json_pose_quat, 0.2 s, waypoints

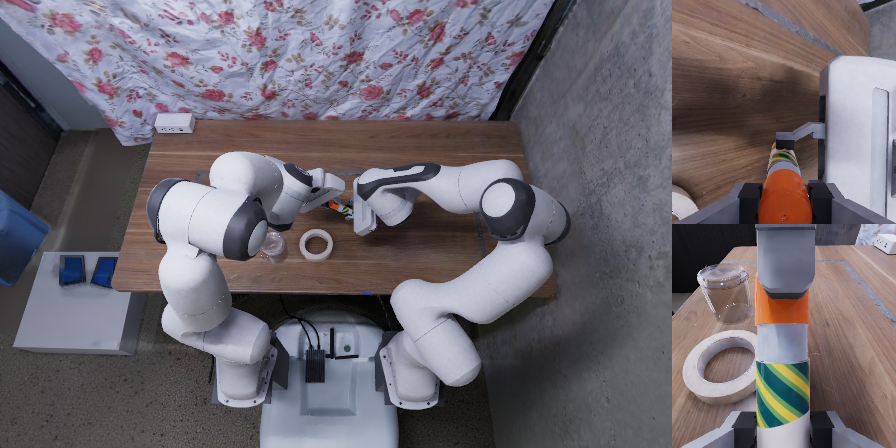R 438 -62 107, 0 71 -70, 100 0 0, 26. L 440 -8 158, 0 -71 -71, 0 -71 71, 25. Camera -198 -36 1257, 46 1 -89, 1 -100 -1
{"right": {"position": [0.438, -0.062, 0.107], "rotation": [0.271, -0.653, -0.653, -0.273], "gripper": 0.026}, "left": {"position": [0.440, -0.008, 0.158], "rotation": [0.383, 0.924, 0.001, 0.000], "gripper": 0.025}}

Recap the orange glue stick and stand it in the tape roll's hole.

{"right": {"gripper": 0.015}, "left": {"position": [0.439, -0.016, 0.150], "rotation": [0.383, 0.924, 0.000, -0.001], "gripper": 0.015}}
